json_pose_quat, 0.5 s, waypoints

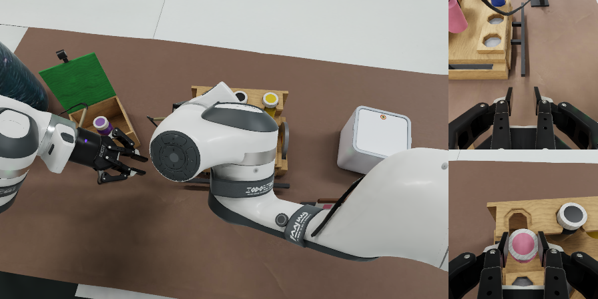R 561 101 197, 71 0 -71, 0 -100 0, 38. L 416 250 122, 5 -74 -67, -100 -7 -1, 32. Camera 181 24 777, 42 4 -91, 13 -99 1
{"right": {"position": [0.561, 0.101, 0.197], "rotation": [0.000, -0.923, -0.001, -0.384], "gripper": 0.038}, "left": {"position": [0.416, 0.250, 0.122], "rotation": [0.276, 0.666, -0.626, 0.298], "gripper": 0.032}}

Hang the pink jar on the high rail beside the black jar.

{"right": {"position": [0.584, 0.108, 0.196], "rotation": [0.004, -0.924, -0.005, -0.383], "gripper": 0.000}, "left": {"position": [0.415, 0.250, 0.122]}}
